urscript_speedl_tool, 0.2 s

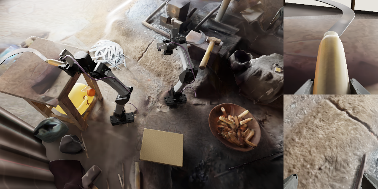R 179 934 1005, -42 78 47, -5 -54 84, 58. L -452 687 619, -95 12 28, 28 0 96, 32. Camera 1280, 0 85 52, 100 0 0

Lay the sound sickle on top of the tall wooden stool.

speedl(in_tool([0.000, 0.000, 0.000, 0.00, 0.00, 0.00]), a=5) # right
rq_move(91) # right
speedl(in_tool([-0.021, -0.002, 0.001, 0.00, -0.12, 0.01]), a=5) # left
rq_move(255) # left
